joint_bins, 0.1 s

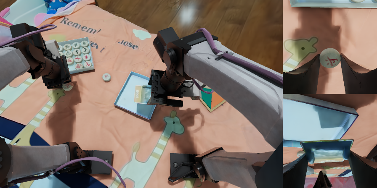R joints 25 90 60 -59 -10 117, 231 -31 112, -6 16 -99, -100 2 6, 70. L joints 19 89 52 -35 -1 0, 276 302 78, 30 12 -95, 33 -94 -1, 36. Camera 49 -11 601, 35 3 -94, 4 -100 -2

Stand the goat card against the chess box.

128 128 128 128 128 128 189 128 131 129 129 128 129 85
